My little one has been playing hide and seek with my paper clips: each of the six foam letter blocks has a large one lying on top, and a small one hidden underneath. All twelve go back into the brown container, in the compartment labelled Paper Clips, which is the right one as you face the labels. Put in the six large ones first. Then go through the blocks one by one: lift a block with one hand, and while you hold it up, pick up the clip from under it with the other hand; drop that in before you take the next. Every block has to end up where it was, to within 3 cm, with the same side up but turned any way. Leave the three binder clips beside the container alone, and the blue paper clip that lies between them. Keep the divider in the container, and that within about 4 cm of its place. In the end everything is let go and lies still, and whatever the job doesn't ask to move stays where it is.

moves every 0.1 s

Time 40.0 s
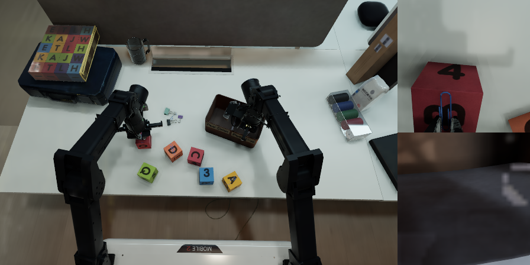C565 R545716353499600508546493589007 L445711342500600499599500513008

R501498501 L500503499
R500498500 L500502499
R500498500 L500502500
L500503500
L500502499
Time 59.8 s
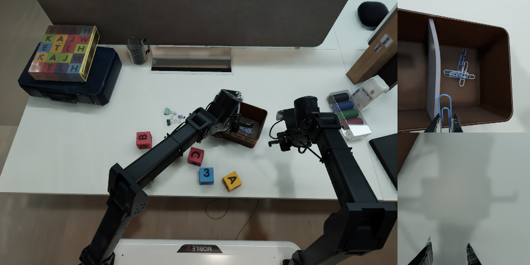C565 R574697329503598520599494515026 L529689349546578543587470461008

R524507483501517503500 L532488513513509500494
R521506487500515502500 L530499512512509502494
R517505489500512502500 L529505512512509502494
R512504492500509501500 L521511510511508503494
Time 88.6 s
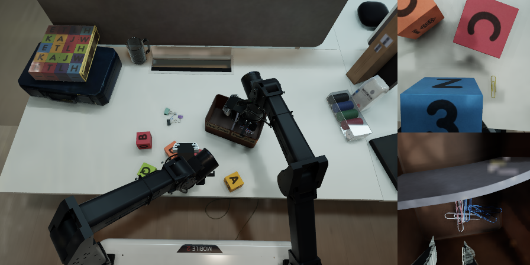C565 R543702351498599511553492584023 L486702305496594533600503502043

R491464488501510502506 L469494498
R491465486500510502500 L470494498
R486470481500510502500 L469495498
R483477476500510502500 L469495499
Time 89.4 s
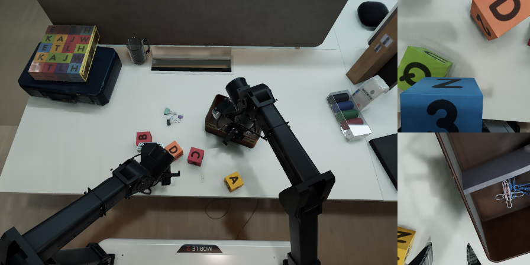C565 R530691335497600509571495570026 L461698304497594533600503502043

R478516480500511502500 L481497499
R478517479500511502500 L484497499
R478516479500511502500 L488498499
R478516479499510501500 L491498498
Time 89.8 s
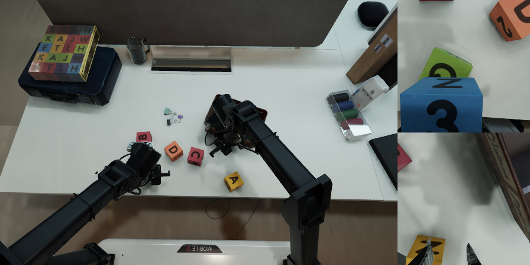C565 R522698326498600507579497561026 L454697304497594533600502502043

R478516478498511501500 L492499498
R479517477498511500500 L493499498
R479517477498511500500 L494499499
R479517478498510500500 L495499499
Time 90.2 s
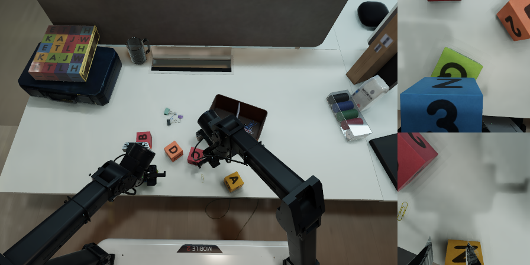C565 R514705317500600503586499551026 L451697304498594533600502501043

R487510487499507500500 L497500499
R488509489499507500500
R488512488498507499500
R487514485498506499500
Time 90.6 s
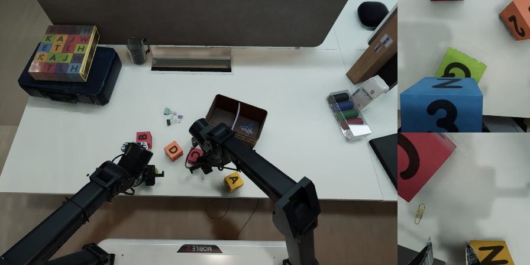C565 R510709312501600501590499544026 L450697304498594533600502501043

R491511490498504499500
R494509494499503499500
R495510495
R494510494500502500500
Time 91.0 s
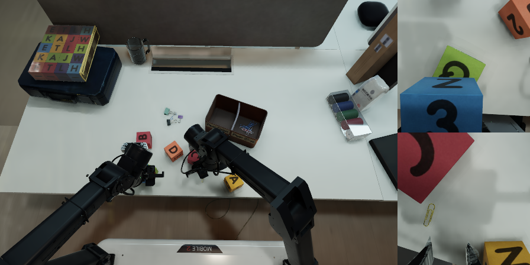C565 R507712309501600500591499541026 L451697303499595533600501501043

R495509494
R496508496499502500500
R496508496
R496508495
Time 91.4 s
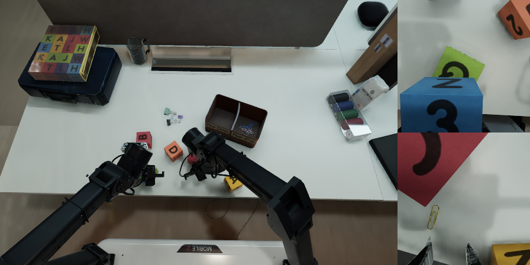C565 R506714307502600500592498539026 L451697303499594533600501501043

R496508495499501499500
R497506497
R498504498
hold
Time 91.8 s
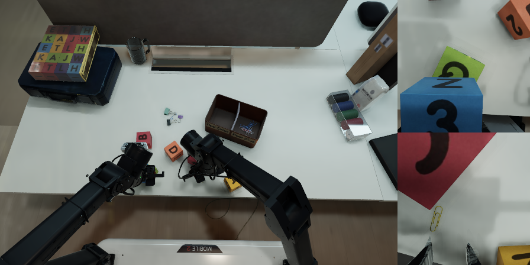C565 R506715306503600499592498538026 L451697303499594533600501501043

hold
hold
R495506499500508500500
R492511500500516500500
R491515500500520500500
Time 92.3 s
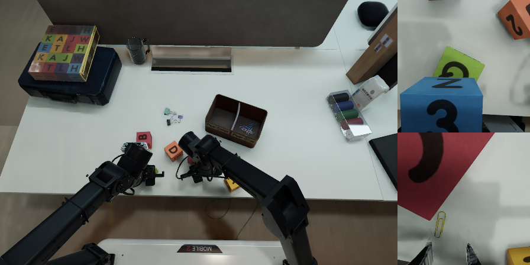C565 R504718306503600498596498528026 L451697303499594533600501501043

R493513500501520501500
R494510501501516501500
R497509500500510500500
R498509500500505500500
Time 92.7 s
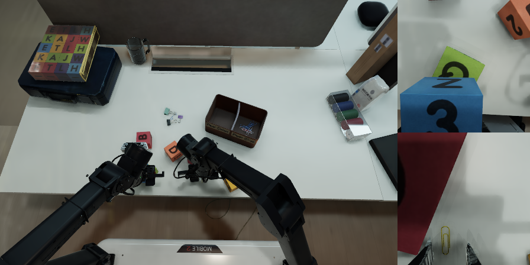C565 R502721306503600499599498511026 L451697303499594533600501501043

R499509500
R499510500500502500500
R499510499
R499507499500502500473
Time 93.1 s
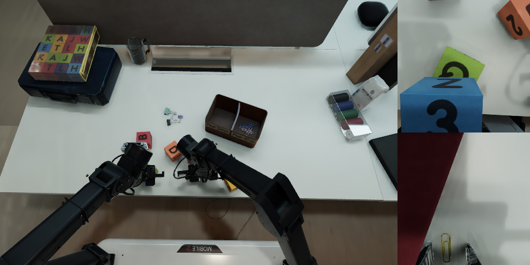C565 R502723307502600499600498508020 L451697303499594533600501501043

R499507500500501500473
R502507499500501499486
R503507499499500499495
R503507499499500499495
R503507499499500499495
R503507499
R503507499
R503507499
R503507499
R503498499500499499495
R503490499
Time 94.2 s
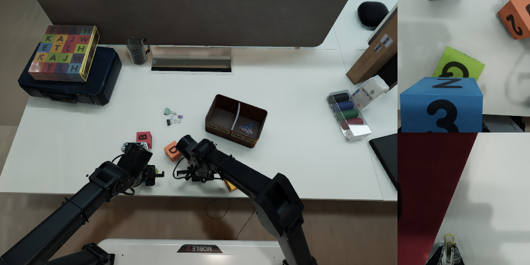C565 R501723307501600499600499508005 L451697303499594533600501501043

R504477500502494500495
R504466502505490503495
R506461508507488504495
R510463512507488503495
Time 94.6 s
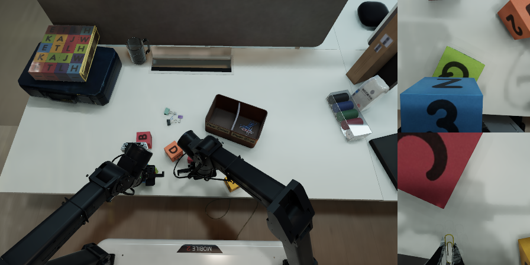C565 R502712307497600504598502518005 L451697303499594533600501501043

R517470517507488501495
R521473521507487501495
R523478525507487501495
R524482526507487500495
